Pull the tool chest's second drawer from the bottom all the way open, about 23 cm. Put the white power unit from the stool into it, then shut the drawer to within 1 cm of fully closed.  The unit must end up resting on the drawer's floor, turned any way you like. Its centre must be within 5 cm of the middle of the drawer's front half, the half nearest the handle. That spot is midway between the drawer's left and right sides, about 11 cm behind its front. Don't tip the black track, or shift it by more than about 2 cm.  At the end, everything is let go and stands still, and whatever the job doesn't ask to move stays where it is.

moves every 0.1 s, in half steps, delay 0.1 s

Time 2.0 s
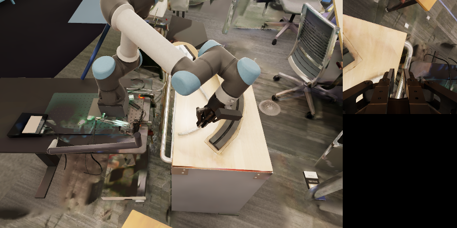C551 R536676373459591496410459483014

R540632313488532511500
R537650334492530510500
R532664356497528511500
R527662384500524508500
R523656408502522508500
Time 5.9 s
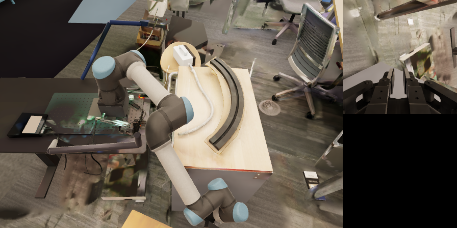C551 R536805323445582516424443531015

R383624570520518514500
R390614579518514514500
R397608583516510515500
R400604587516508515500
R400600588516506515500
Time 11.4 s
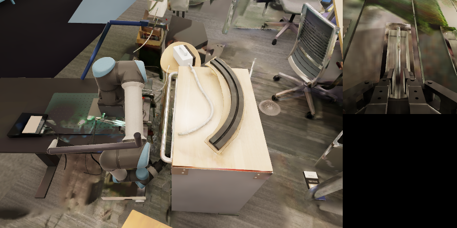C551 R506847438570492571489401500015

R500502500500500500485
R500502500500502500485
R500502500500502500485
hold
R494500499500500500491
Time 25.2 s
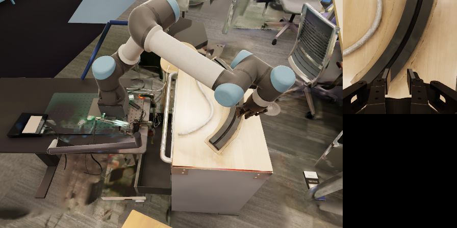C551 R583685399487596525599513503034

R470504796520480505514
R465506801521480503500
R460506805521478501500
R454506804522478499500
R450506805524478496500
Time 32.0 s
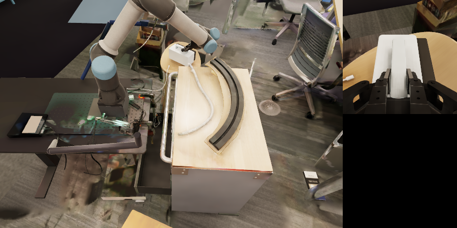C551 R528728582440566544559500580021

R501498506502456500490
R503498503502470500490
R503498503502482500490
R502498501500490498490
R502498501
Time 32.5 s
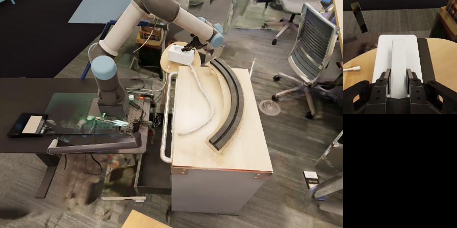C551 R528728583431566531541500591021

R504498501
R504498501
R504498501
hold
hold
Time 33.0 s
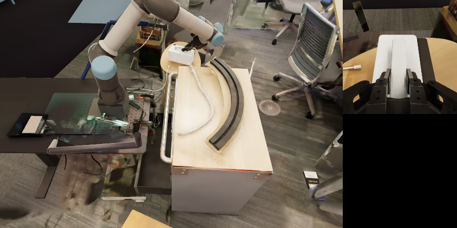C551 R528728583431567529539500592021

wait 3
R498504500
R498510500
R498516500
R498522500
R498522499
R498520499
R498514499
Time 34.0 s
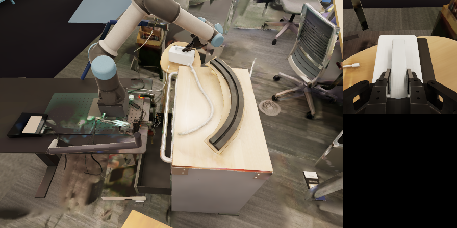C551 R528729583432567529539500592021

R498510499
R498506499500500502520
R498504499500500502520
R498502499503500505520
R498502500505500511520
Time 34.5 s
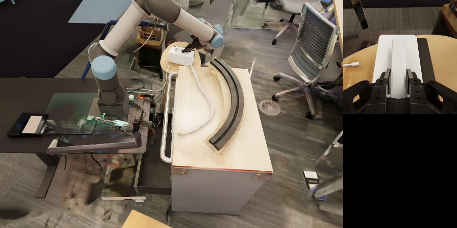C551 R528731583432567529539500592021

R498500500510500522520
R500498500514500534506
R500498500516500539500
R502498500519502543500
R502498500515502535500
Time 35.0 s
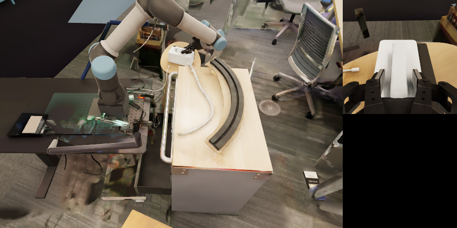C551 R527731583423556532539500592041

R502498501513502528500
R504498501509500518500
R504498501505500511500
R504498499501500506500
hold
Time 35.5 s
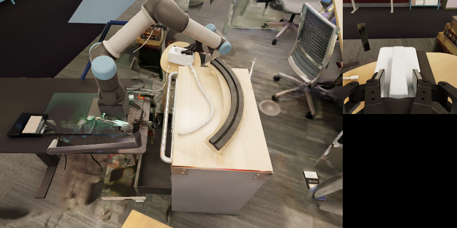C551 R527731583417542536539500592041

hold
hold
hold
hold
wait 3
R500500500500500500460
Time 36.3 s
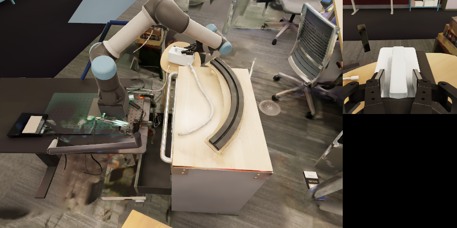C551 R528731583416542536539500592041

R500500500500500500460
R498498500500500500460
hold
R498492500500500500467
R500486500500500500479
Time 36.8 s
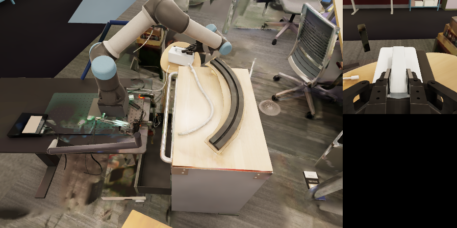C551 R528731583416542536539500592021

R500462500502500500479
R502440500502500500479
R515394492503506503490
R529356483505512505490
R548310468508520508490
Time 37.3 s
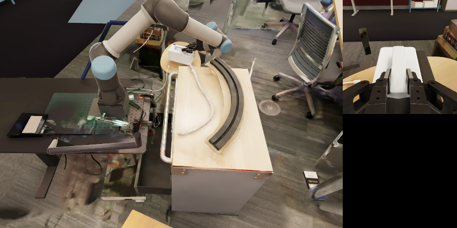C551 R528725582416541536540500592021

R563274454513528511490
R570254431515532513490
R573242412516534515490
R567258372512530516490
R560274341510526514490
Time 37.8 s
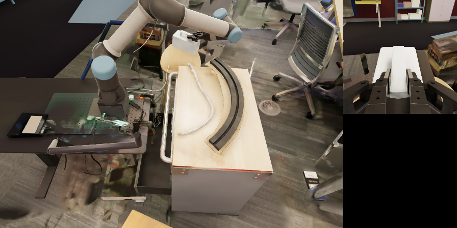C551 R536694574420533549552498585021

R545316299505514513490
R536352269503504512490
R523392243502494510490
R513420229502488508490
R505444221501484506490
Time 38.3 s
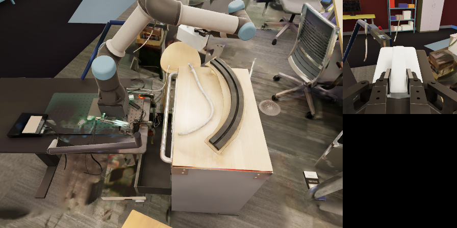C551 R544669544421526555557500582021

R500458216501482506490
R495470213503482503490
R491476212503482503490
R484482211502482501490
R480488210504484501490
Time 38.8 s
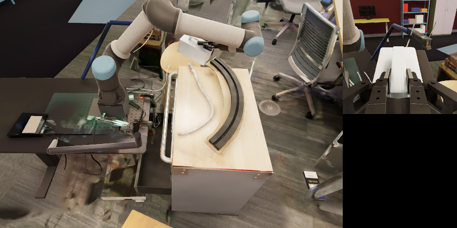C551 R544663501415523548550501587021

R476494211504484499490
R472498210503486497490
R466500212501486496490
R460502213501488494490
R455504217500490492490
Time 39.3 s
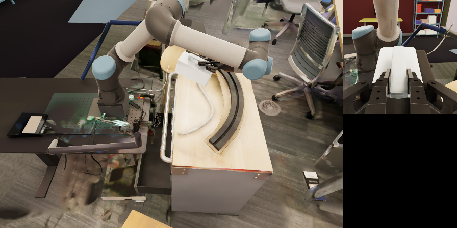C551 R541663458412523542543500590021

R451506218500492490490
R448510224497492486490
R445512229496494484490
R442516230494494483490
R439518229493494481490
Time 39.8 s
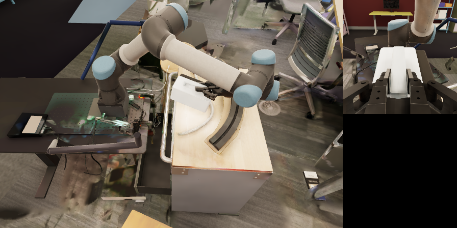C551 R534664420412528538539498592021

R435526228490494478490
R432532224490494476490
R434548226487494474490
R437562227486492475490
R448596239486490477490
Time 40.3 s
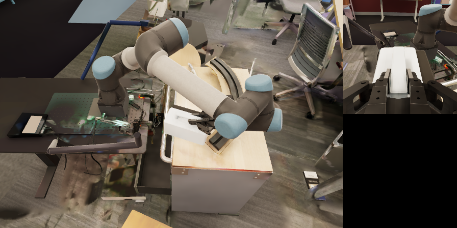C551 R525668379414539534536498593021

R459624251485486479490
R475656282488484484490
R490680309491482488490
R502680357498484490490
R510676399502488493490
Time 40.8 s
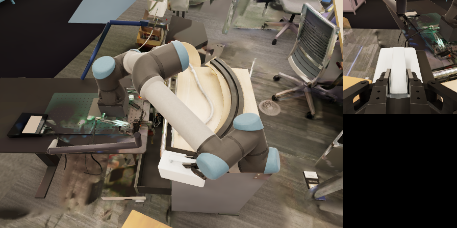C551 R519688339418551524529501596021

R511642437505492495490
R512612464507496496490
R508574482505498497490
R506544490
R503524495
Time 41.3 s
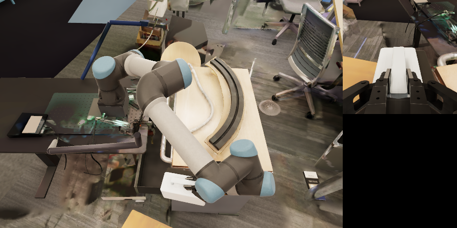C551 R521708329418553522525499597021

R501510498
R500504498
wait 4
R503514497
R505528495500498500490
R510568491502496500490
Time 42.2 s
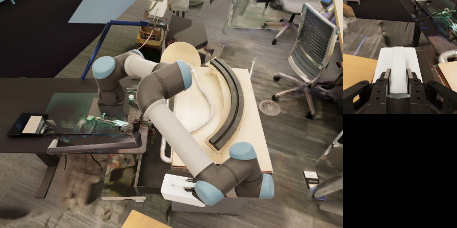C551 R521711329419554522525498597021

R515602486503494497490
R522652482503490495490
R528692481505488495490
R532722480502486493490
R534740479500484492490
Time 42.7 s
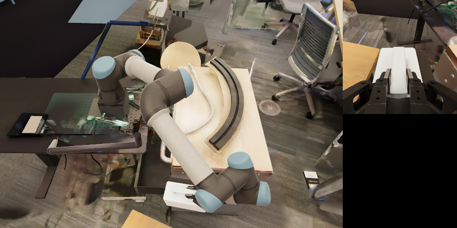C551 R523728326419555520522496598021

R532752480495484489490
R530756480491486488490
R524756480485490483490
R518756479483494482490
R502748483482504478490
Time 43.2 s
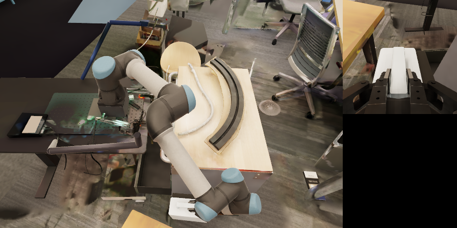C551 R527766323421560513515497599021

R488740484481512474490
R460718497488522476490
R436700508493528479490
R414674527498528490490
R399652541502524500490
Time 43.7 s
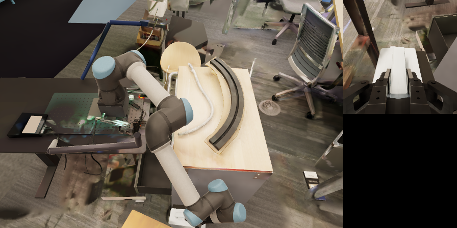C551 R524801321430570513522503598021

R392632554502518510490
R390618562502510516490
R389610567500508518490
R387604567499506521490
R383602568497510521490
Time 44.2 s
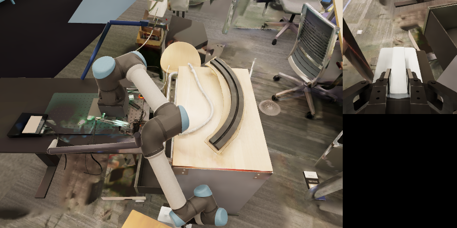C551 R509821328429567520530503595021

R379602567497514521490
R373604562490524519490
R366604560488534517490
R356602552474546519490
R344598545460554522490
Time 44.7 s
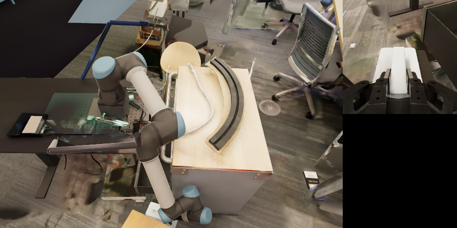C551 R493835337425561524537509593021

R330582538448560529490
R318568531439562538490
R309544537443554545490
R305524544451546551490
R309502568474538552490
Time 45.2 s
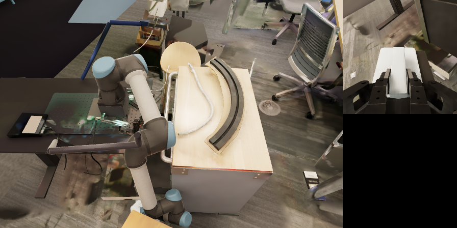C551 R465848343424556533559539570021

R313484587494534551490
R322456606521530544490
R331432618545530538490
R346404618564526534490
R360380615579524528490
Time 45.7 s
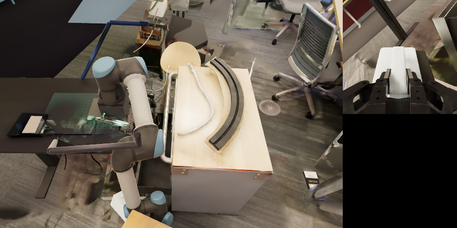C551 R437845356419536547559554560021

R385364617591526519490
R406354620599530509490
R442346625605540499490
R471340631608550494490
R512338616599564492490
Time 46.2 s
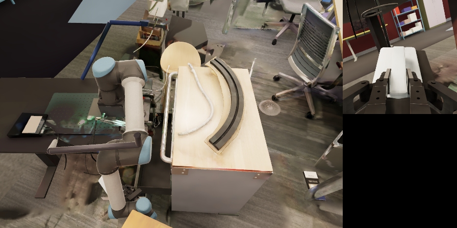C551 R420827375427501568565528570021

R543338601591572492490
R566358566571570495490
R578380534551566498490
R570410509533552498490
R560436493518538500490
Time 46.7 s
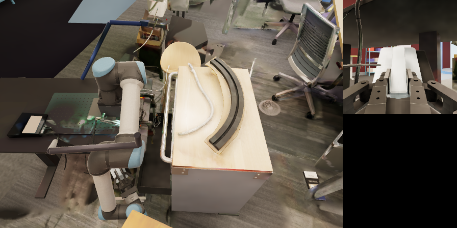C551 R426805389452471583587498549021

R541458490508524500490
R526472489504514501490
R514482490502508501490
R506488492
R502490493
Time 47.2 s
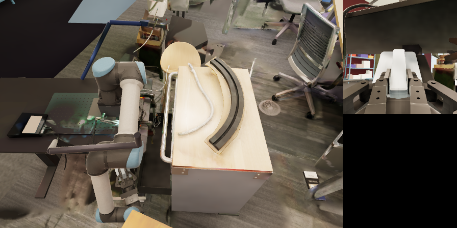C551 R432799388464465587593495537021

R501492496
R501494496
R501496498
R500496498
hold
